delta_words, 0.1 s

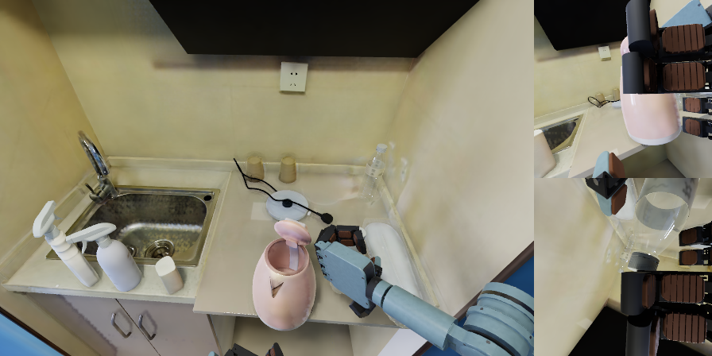R 209 494 354, 74 8 66, 66 9 -75, 86, tips -76 -61 117, -98 -159 118, -74 -172 114, -14 -81 60, 6 -92 53. L -59 574 167, -16 17 97, 98 -8 17, 94, tips -76 62 115, -96 168 113, -72 181 110, -12 82 60, 8 92 53. Base. Camera 686, 0 63 78, 100 0 0

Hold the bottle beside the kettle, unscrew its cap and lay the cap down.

R left 2 up 12 near 2 tipaway 0 open 3t500500500i500500500m500500500r500500500l500500500 L right 0 open 3t501501500i500500500m500499500r500500500l500500500 B500500500
